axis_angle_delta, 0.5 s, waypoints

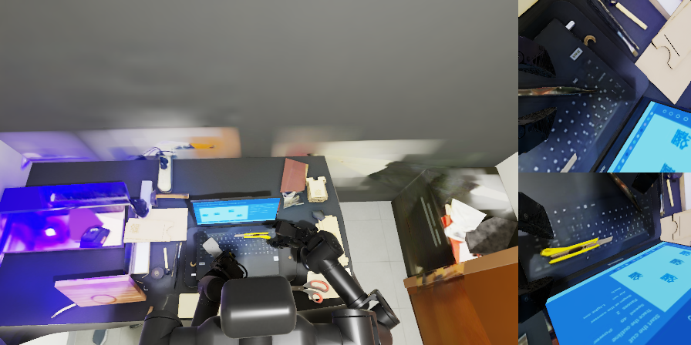R 405 -74 109, 28 58 -76, 94 -32 10, 53. L 310 155 93, 32 28 -90, 67 -74 1, 42. Camera 57 -10 1467, 43 -1 -90, -3 -100 0

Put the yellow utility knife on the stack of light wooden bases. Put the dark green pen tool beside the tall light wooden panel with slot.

right position: 1.5 7.3 -2.4; rotation: -0.27 0.06 0.96 15.4; gripper: 5.2
left position: -0.1 0.2 -0.6; rotation: -0.11 0.34 0.94 2.3; gripper: 4.2
